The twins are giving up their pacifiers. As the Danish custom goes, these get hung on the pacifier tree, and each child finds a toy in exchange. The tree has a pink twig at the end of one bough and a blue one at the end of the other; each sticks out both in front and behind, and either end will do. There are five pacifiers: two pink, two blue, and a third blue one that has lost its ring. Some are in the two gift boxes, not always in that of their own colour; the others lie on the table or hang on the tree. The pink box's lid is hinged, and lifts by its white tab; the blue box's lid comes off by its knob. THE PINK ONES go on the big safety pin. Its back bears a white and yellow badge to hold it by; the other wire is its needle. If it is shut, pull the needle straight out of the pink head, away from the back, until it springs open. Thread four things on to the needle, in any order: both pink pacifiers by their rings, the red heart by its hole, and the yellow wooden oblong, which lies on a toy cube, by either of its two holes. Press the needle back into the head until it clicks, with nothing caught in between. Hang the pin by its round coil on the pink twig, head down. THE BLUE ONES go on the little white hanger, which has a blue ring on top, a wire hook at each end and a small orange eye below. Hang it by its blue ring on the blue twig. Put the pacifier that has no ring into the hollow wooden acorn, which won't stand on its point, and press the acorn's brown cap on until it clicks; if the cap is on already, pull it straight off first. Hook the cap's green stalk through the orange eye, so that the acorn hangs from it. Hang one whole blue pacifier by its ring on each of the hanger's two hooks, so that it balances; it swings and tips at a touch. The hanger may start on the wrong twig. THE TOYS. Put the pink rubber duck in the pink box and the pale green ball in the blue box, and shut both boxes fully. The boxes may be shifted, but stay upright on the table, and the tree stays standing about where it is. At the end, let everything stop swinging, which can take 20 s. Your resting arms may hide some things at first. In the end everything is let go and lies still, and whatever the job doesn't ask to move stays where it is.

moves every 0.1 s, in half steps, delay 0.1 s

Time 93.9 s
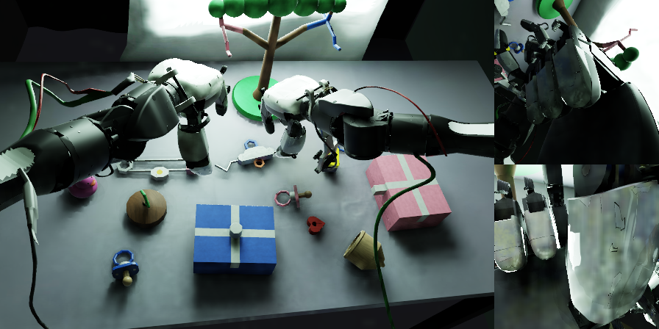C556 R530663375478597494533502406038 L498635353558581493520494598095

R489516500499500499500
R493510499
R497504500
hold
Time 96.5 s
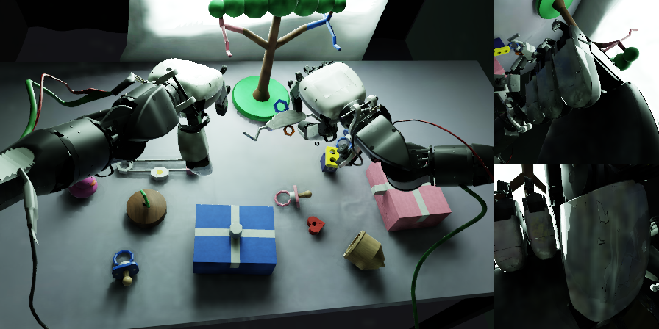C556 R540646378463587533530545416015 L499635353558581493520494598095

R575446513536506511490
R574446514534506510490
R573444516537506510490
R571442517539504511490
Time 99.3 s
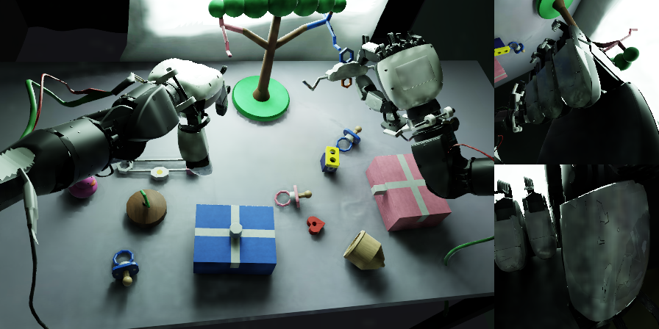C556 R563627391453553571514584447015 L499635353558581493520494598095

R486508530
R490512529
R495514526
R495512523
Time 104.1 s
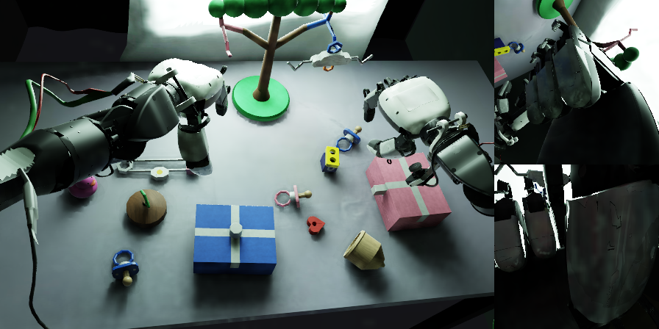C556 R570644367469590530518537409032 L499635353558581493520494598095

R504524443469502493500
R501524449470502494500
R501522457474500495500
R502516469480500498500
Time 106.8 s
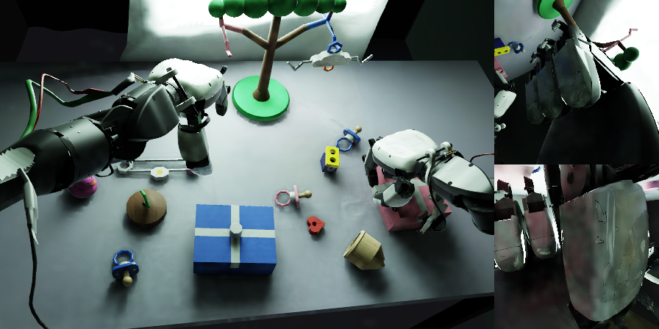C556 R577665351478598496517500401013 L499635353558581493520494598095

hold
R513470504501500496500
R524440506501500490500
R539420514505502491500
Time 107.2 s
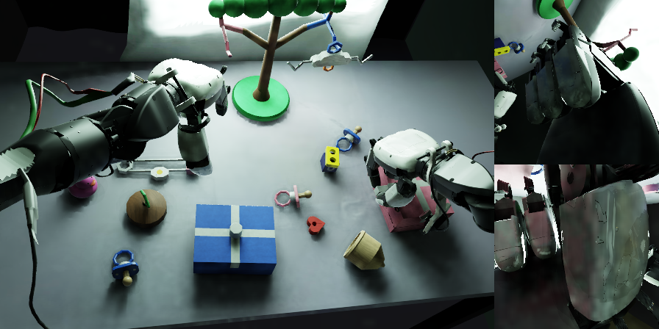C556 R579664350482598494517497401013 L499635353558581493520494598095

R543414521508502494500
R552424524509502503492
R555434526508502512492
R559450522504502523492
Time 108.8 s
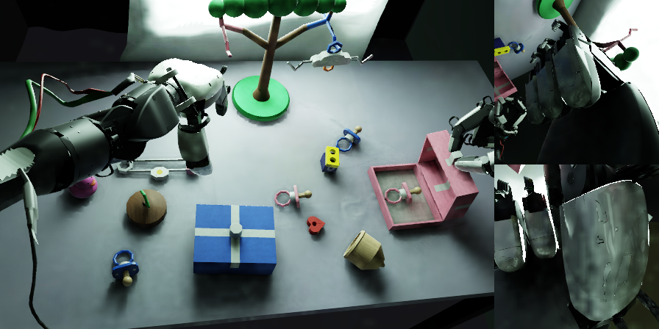C556 R606640356425564488516500401012 L499635353558581493520494598095

R521514503499500504492
R521512503499500507492
R523512505497500509492
R523512505496500510492
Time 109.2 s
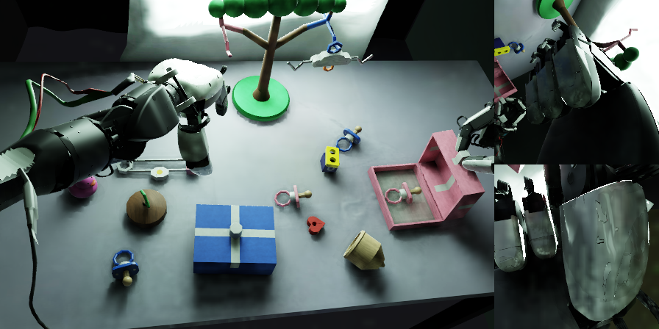C556 R609640356419558486517500401012 L499635353558581493520494598095

R523512505498502511492
R519512504499502507492
R513512501499502501528
R507510501500502497528
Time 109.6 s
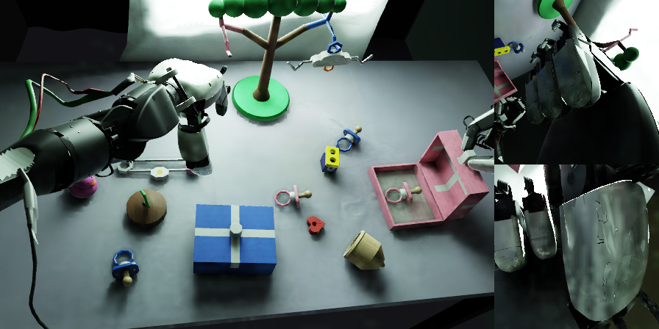C556 R612640357415551486517501401013 L499635353558581493520494598095

R507510501498502496519
R501506499499500499512
R500506497499500499508
R500506497499500499506
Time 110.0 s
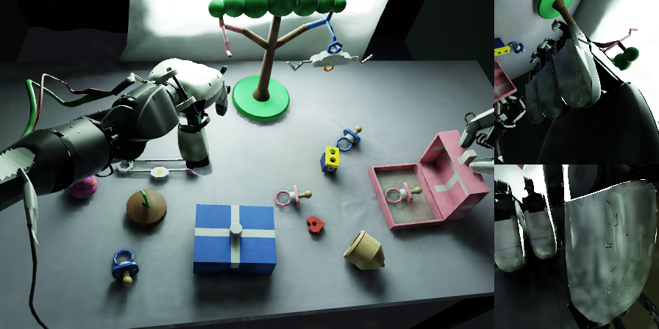C556 R613641358415552487516501401027 L499635353558581493520494598095

R500504497499500499505
R501504499499500499505
R501504499499500499505
R501504499499500499505
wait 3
R518480501 L510510474502508510460
R537456504 L521520448504516520460
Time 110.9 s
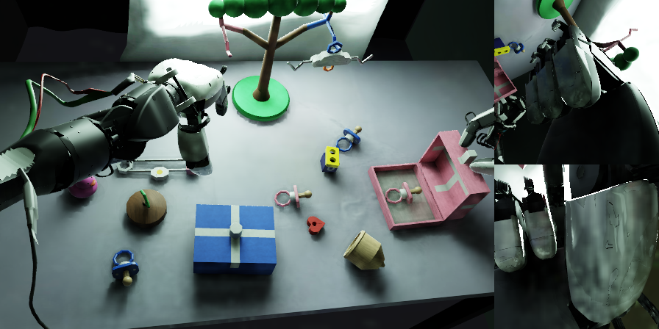C556 R613641358415552487515500401029 L498635353556582493521494598090

R536452509 L526518445502514515460
R522462515507498498500 L530520441501514514475
R507476510507498501500 L527522438504518520488
R500484508506500503500 L525518447501514517500
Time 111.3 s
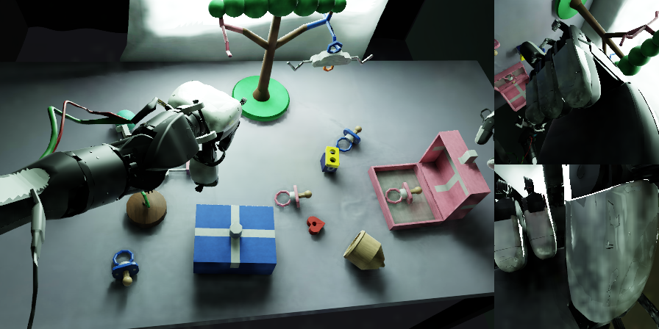C556 R618637357417553486516498401029 L502639343544589490532495595045

R497486506 L529520445499514516500
R496486507 L529522448502516515500
R497486509 L527522451503514514500
R497490506 L521516465500510508500
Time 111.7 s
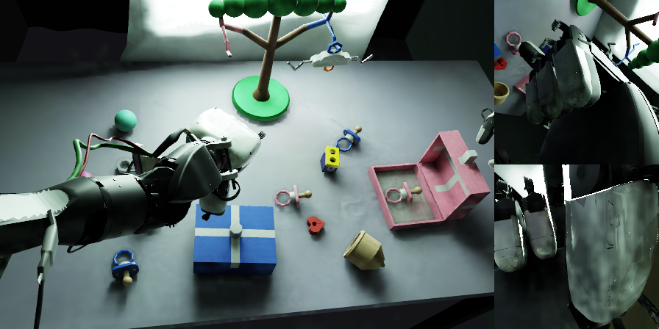C556 R618637357417553486516499401029 L506643333531594489541498591044

R497492503 L517518475499506504500
R499496501 L511522483500504503500
L509522484500504503500
L511520485499504504500
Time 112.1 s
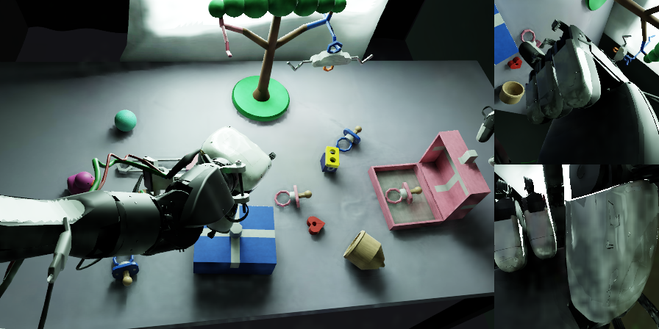C556 R618636358416553486516500401029 L508647329526596488545499589044

L511516488
L511514488499504501500
L507514490
L507514490500504503500
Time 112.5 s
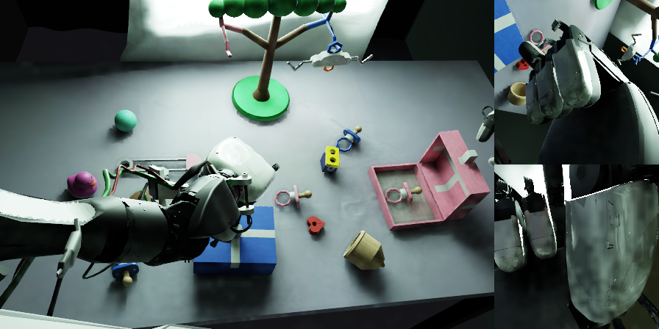C556 R618636358416553486516500401029 L509650327524596487547500588044

L507512493
L507508496
L506504497
hold
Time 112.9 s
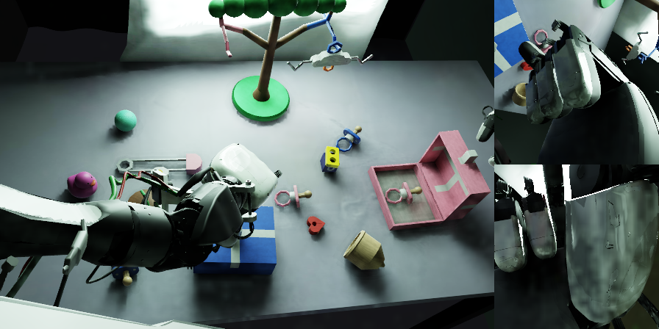C556 R618636358416553486516500401029 L510651326522597487548501588044

hold
hold
L501522499
L503544497
L504550496
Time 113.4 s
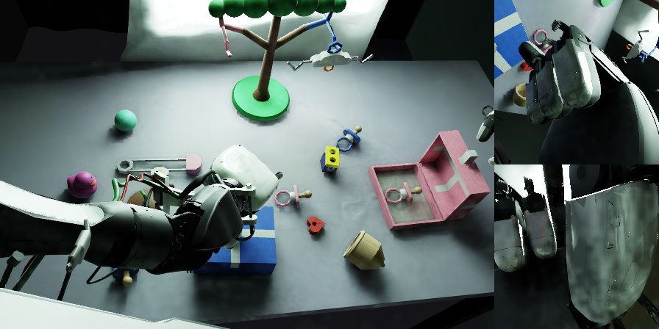C556 R618636358416553486516500401029 L510653326522597488548500588044

L507544496
L507524498499500499460
L504510498499500499460
L501504499500500500474
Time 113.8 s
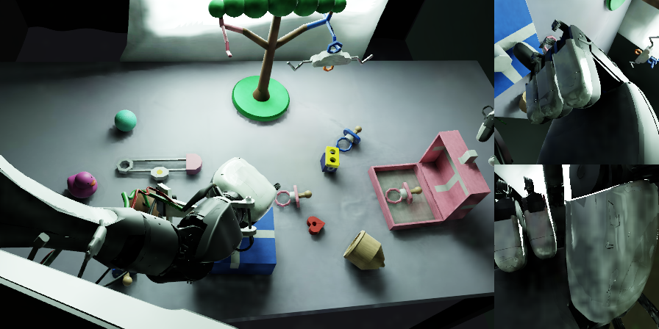C556 R618636358416553486516500401029 L511659325522597488548500588024

L500502500500500500486
L499502499500500500486
L499502499500500500486
L499480499
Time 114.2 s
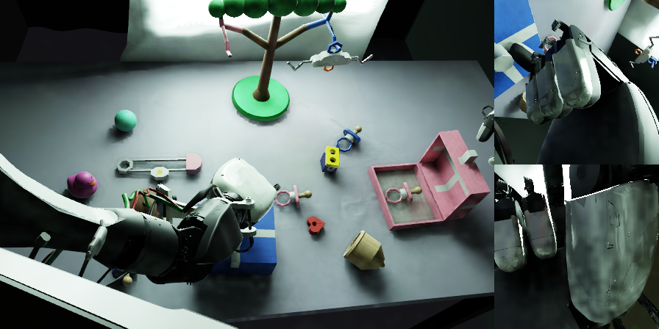C556 R618636358416553486516500401029 L511660325523597488548500588019

L500458500
L492440500500496500490
L485432502503492500490
L460440501504478501490
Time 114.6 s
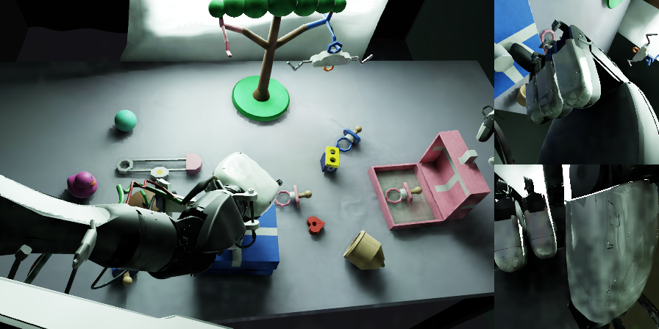C556 R618636358416553486516500401029 L510653324523596485547502588019

L443450499504464501490
L433464498504460501490
L433470498506462503490
L429478497504460504490
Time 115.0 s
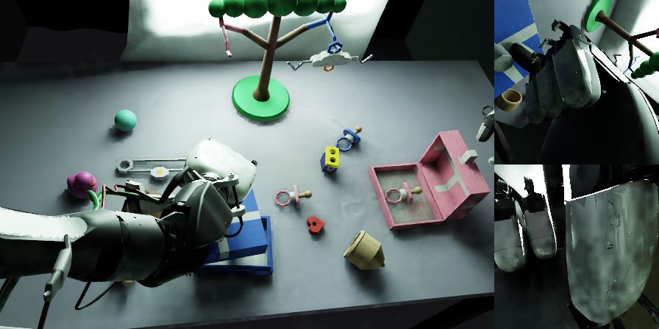C556 R618636358416553486516500401029 L501646323526596491526502597019

L430482495503460503490
L430484495503462503490
L430486495503462503490
L429488497503462503490
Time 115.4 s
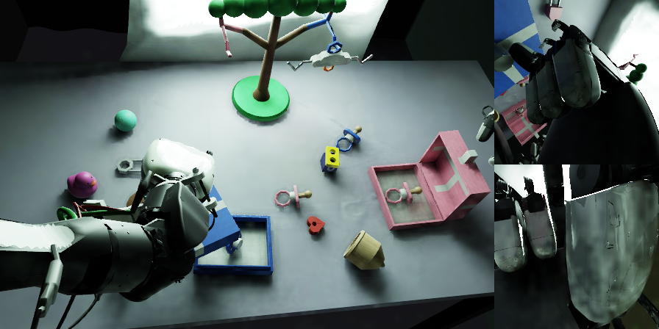C556 R618636358416553486516500401029 L489644322527596498499502600019

L429490497504462504490
L429496497503462506490
L430500495502462504490
L433504498503462503490
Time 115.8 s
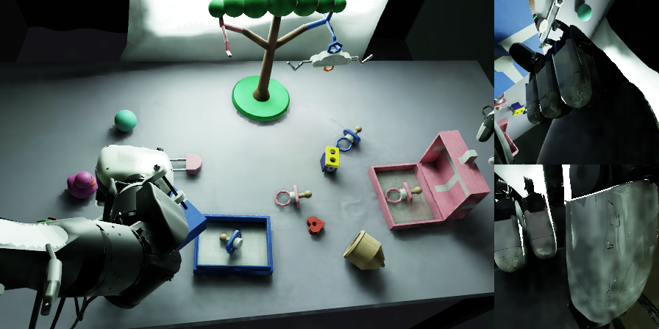C556 R618636358416553486516500401029 L476644320526596505472502596019

L431508498503462503490
L432512500503464503490
L436516498502464504490
L436520498502464504490
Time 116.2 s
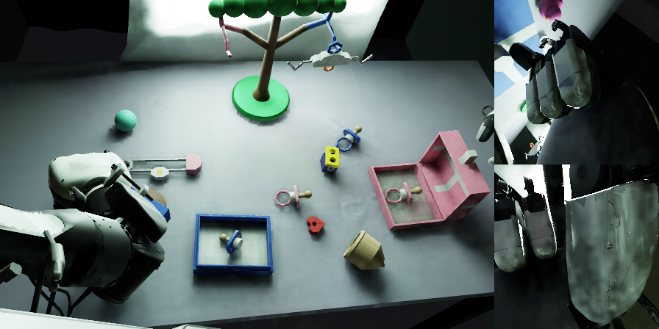C556 R618636358416553486516500401029 L463646318523596513446502584019

L439522501503464503490
L439524498500464503490
L441524499501464501490
L443528502503464503490
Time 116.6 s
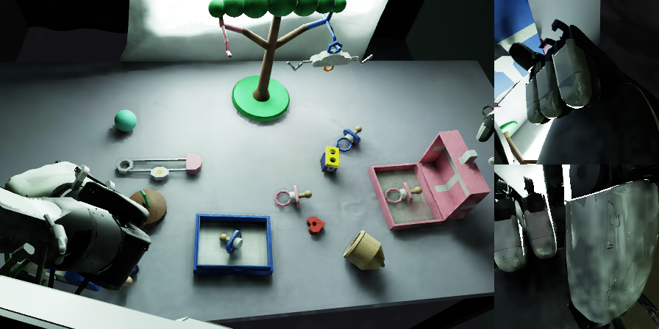C556 R618636358416553486516500401029 L451651317519597518425502567019

L445530501502466504490
L466520504501480501490
L476524505501488501490
L477528504501488501490
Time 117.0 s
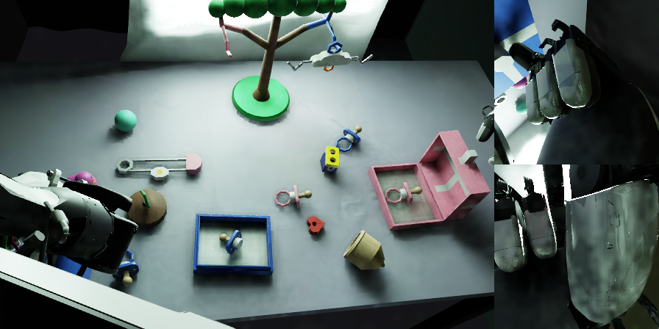C556 R618636358416553486516500401029 L442656316514597522413501550019

L479528499500488503490
L483524501501490501490
L490514502
L494512503
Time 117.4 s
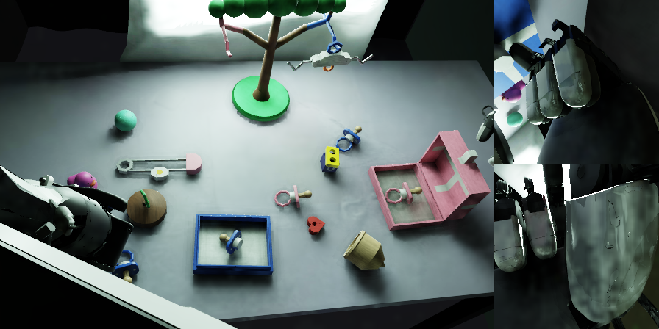C556 R618636358416553486516500401029 L439660316512597523410501543019

L497512503
L497514503
L497514503
L497514503
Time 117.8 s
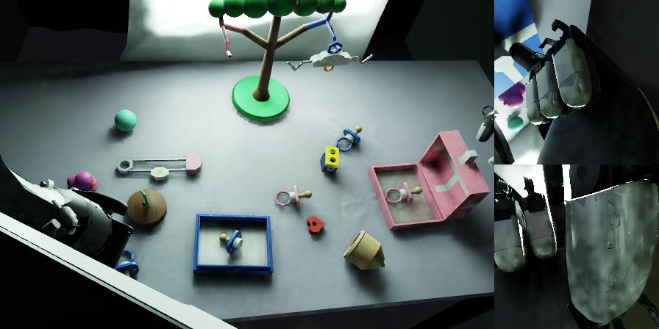C556 R618636358416553486516500401030 L439663316512597523410501543018

L496514502
L497508500
hold
hold
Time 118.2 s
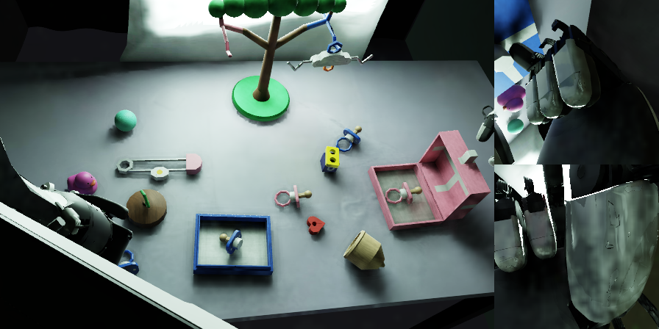C556 R618636358416553486516500401030 L438665316511597524410499543018

hold
hold
R475490485493508490540 L501502501499500499526
R452480469484516479540 L501502501499500499526
R458474475488510486537 L503502500500500500517
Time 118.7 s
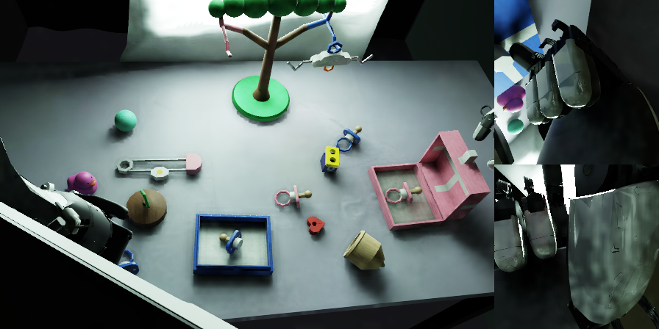C556 R616637356419557487512495401045 L437665316511597523410499543022

R457464479492512488524 L501478499500500500511
R452470475488518478516 L501456496500500500508
R437476453482520478510 L497438497501500499506
R437474453487524479507 L487428502503500503505
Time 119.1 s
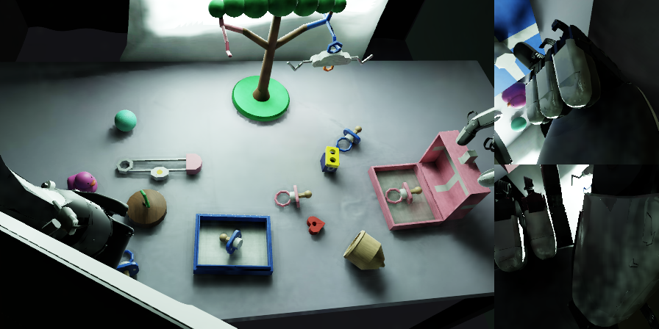C556 R608635350428568487502484401069 L439662315513597521410502543032

R446494450485524481506 L485448505504498504505
R450498451484514491505 L489474506504498504505
R435512432479506497505 L493490502
R442516457488510495500 L497494500
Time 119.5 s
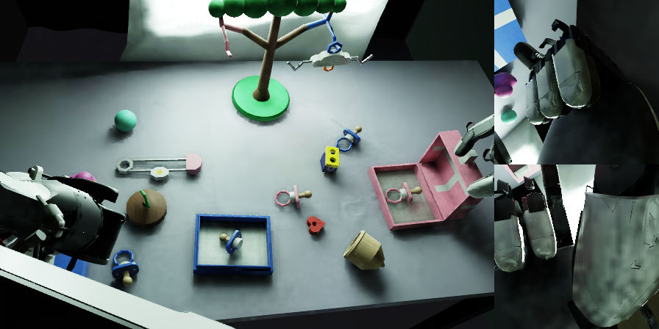C556 R604636344438578492484478404072 L438654315511597523410501543033

R456518465487508491500 L497494500
R452526464484512488500 L496494502
R437528468487516485500 L497496500
R424534462484516479500 L497496500
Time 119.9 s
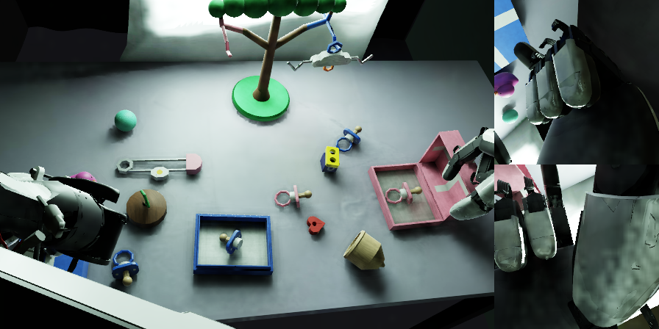C556 R599641336446584490471470409072 L438655315512597522410501543033

R437520474488506489500
R433520476488502489500
R434526474485510481500
R447520478490506485500
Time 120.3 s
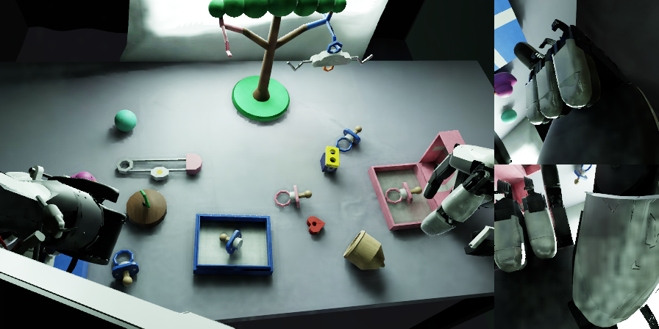C556 R590646331456589487458466416072 L438654315511597523410500543033

R438520478490500488500
R447524478487506485500
R447524481488506483500
R451524485493500490500
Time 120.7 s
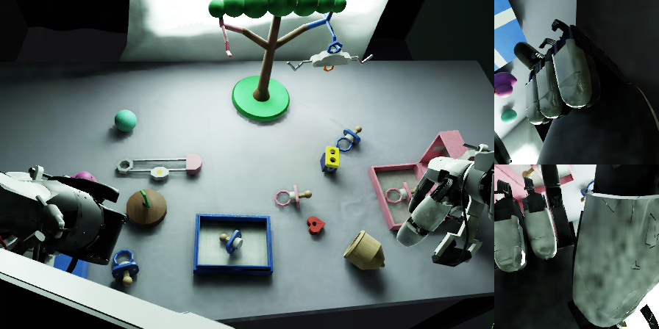C556 R582650327464592482447464423072 L438654315511597523410500543033

R463524487496498493500
R474522487496498496500
R484520488496500496500
R487518491496500496500
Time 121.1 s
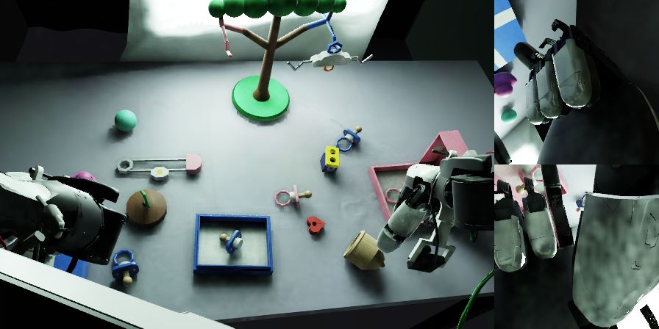C556 R576654325467592480445464424072 L438654315511597523410500543033

R488516492
R490514493498500496500
R490514493
R493512493497500497500
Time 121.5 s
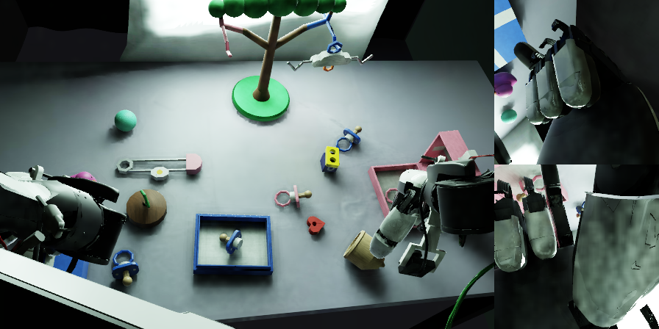C556 R574657324469593479444464426072 L438654315511597523410500543034

R494508495
R499504499
hold
hold
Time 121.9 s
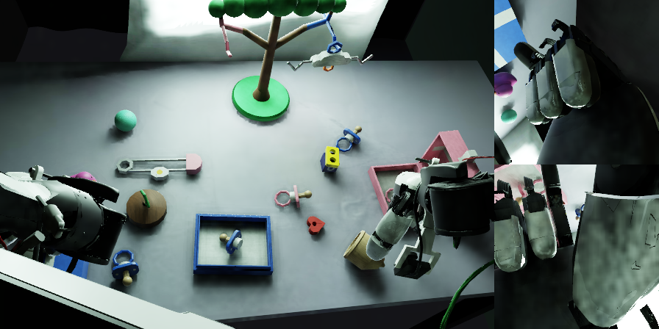C556 R574658323469593479443464426072 L438654315511597523410500543034

hold
R490528493
R481556485
R481562477
R482554475494496497500
R490532485497498497460
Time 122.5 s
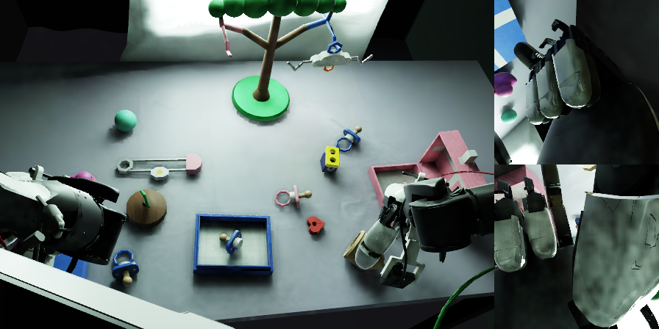C556 R571666322469593479442465426072 L438654315511597523410500543034

R494514492499498499460
R497504497500498500460
R500500500500500500460
R500500500500500500460
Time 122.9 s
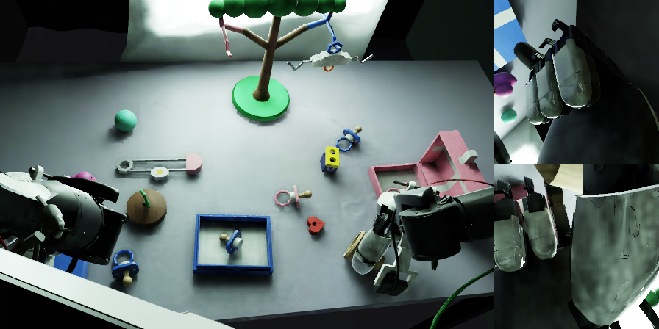C556 R570669320470593478443464426054 L438654315511597523410500543034

R500500500500500500460
R499478513504498504490
R500454527507496510490
R487452543518492519490
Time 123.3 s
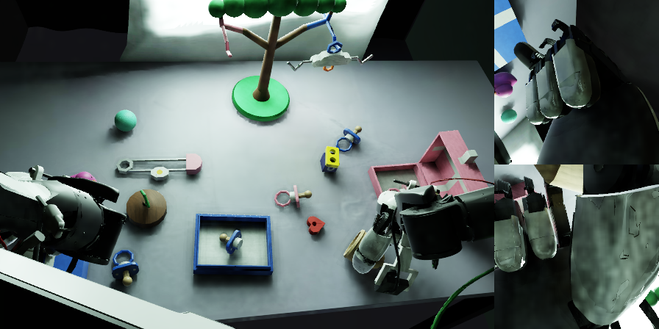C556 R570667321469593478444464425054 L438654315511597523410500543034

R477460555525492526490
R471472549522490529490
R469478545521490528490
R468484546522490526490
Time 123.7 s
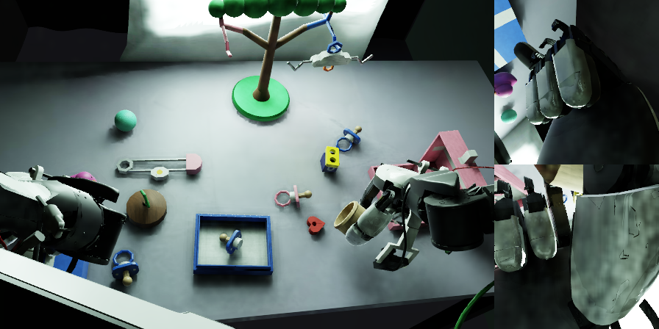C556 R564660332454588491456468416054 L438654315511597523410500543034

R468488544522490526490
R468492541521488525490
R470494544519488523490
R471496546519488523490
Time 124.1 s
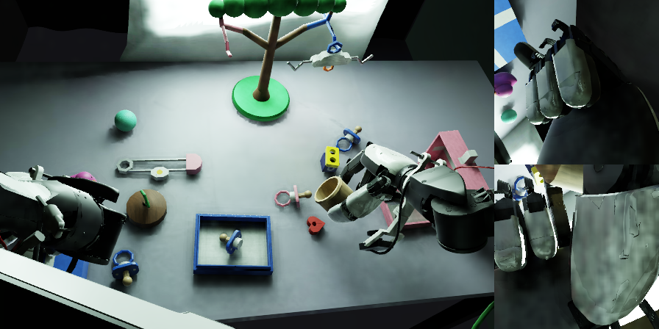C556 R555656341437578500470476408054 L438654315511597523410500543034

R471496546522490523490
R471496546522490523490
R469500545521488522490
R468502541518488519490
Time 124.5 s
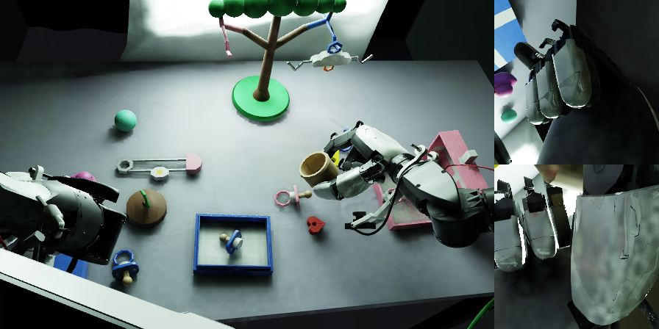C556 R547653351423563508480488403054 L438654315511597523410500543034

R474504536515492516490
R478502529512494514490
R488506516507496507490
R489504515506498505490
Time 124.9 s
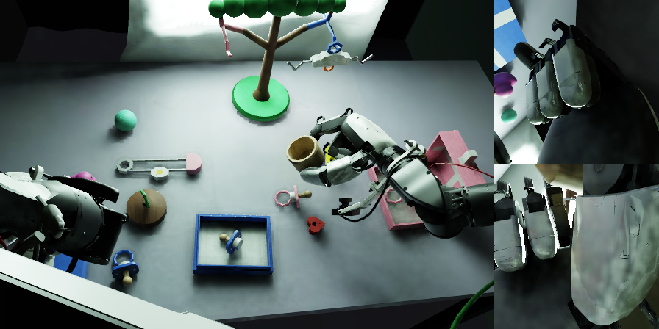C556 R542652358415553509487496401054 L438654315511597523410500543034

R486500515506496508490
R486498515506496508490
R491500513506498505490
R491500513506498505490
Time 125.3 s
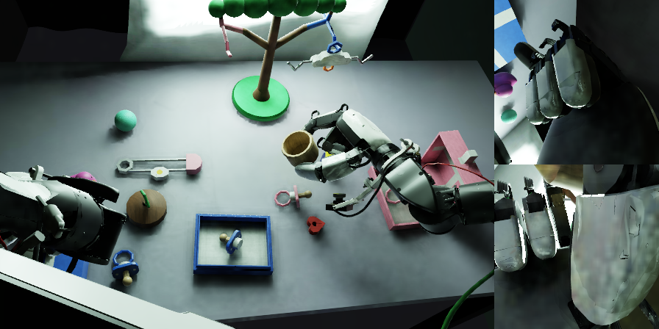C556 R540651361413548509490500401054 L438654315511597523410500543034

R489498512504498507490
R491498513504498507490
R493500510504498504490
R497502506
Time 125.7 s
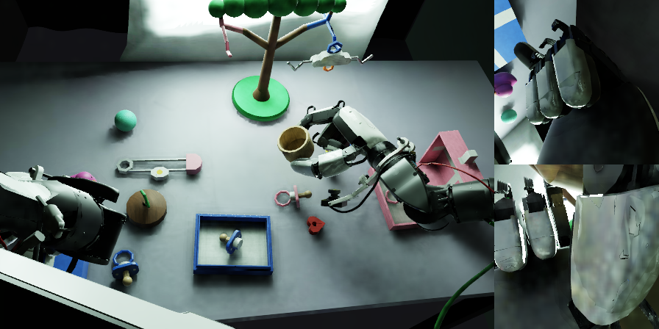C556 R538651363410543509492503400054 L438654315511597523410500543034

hold
hold
hold
hold
L524498503501516499518
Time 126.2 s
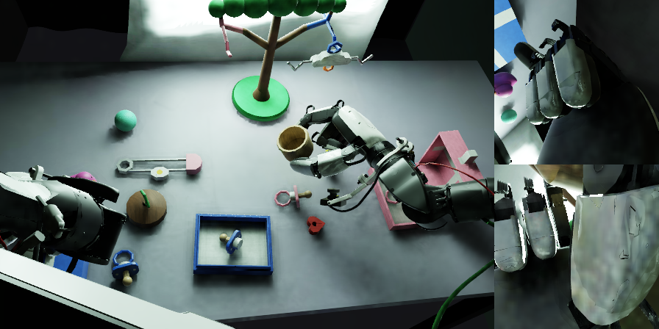C556 R538651363410543509492504400054 L438654315511597523410500543034

L550496508501532499518
L564498502498536496514
L565498498498536496509
L564496502498538496506
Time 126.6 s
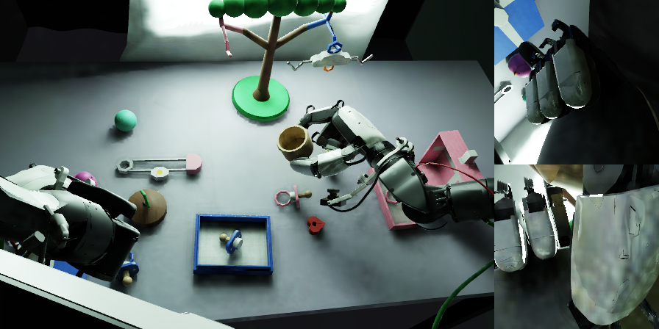C556 R538651363410543509492504400054 L447653318517596521421500561045

L564496499498536496505
L562496501498536496505
L562498501497538497505
L562498501499538499500
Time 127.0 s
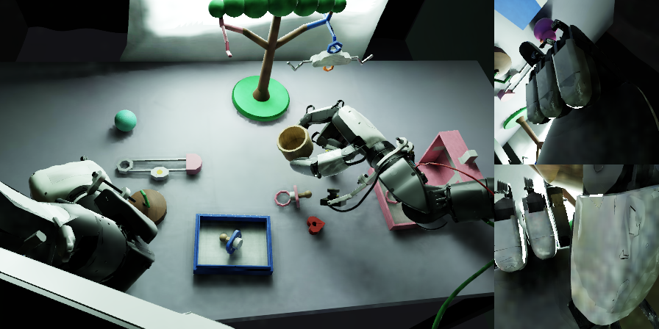C556 R538651363410543509492504400054 L459652320524596516441501581047

L562496501500536497500
L562498501498536496500
L561498502497536497500
L560496503497538497500
